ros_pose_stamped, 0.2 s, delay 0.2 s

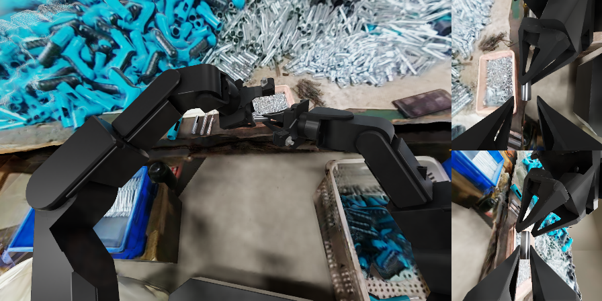R 587 28 715, 38 85 -36, 55 11 83, 16. L 582 69 721, 27 -49 -83, -96 -20 -19, 38. Camera 243 41 1149, 48 15 -86, 17 -98 -8
right_pose: {position: {x: 0.5867, y: 0.0284, z: 0.7147}, orientation: {x: -0.356, y: -0.745, z: -0.564, w: 0.015}}
right_gripper: {position: 0.0158}
left_pose: {position: {x: 0.5819, y: 0.0695, z: 0.7209}, orientation: {x: 0.723, y: -0.625, z: 0.275, w: 0.103}}
left_gripper: {position: 0.0376}

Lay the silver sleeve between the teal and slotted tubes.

right_pose: {position: {x: 0.5868, y: 0.0284, z: 0.7158}, orientation: {x: -0.356, y: -0.744, z: -0.565, w: 0.014}}
right_gripper: {position: 0.0000}
left_pose: {position: {x: 0.5832, y: 0.0634, z: 0.7189}, orientation: {x: 0.723, y: -0.626, z: 0.273, w: 0.104}}
left_gripper: {position: 0.0394}
